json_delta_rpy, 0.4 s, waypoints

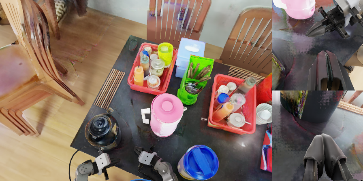R 251 33 46, 53 81 -24, 83 -44 34, 0. L 185 107 103, 36 -84 -40, -91 -42 7, 0. Camera 59 16 1079, 44 2 -90, 3 -100 -1

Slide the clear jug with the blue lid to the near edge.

{"right": {"position": {"x": -119.1, "y": -109.6, "z": -5.8}, "rotation": {"roll": 8.7, "pitch": 14.0, "yaw": -18.8}}, "left": {"position": {"x": 15.6, "y": -127.2, "z": -1.2}, "rotation": {"roll": 2.9, "pitch": -4.9, "yaw": -17.2}}}
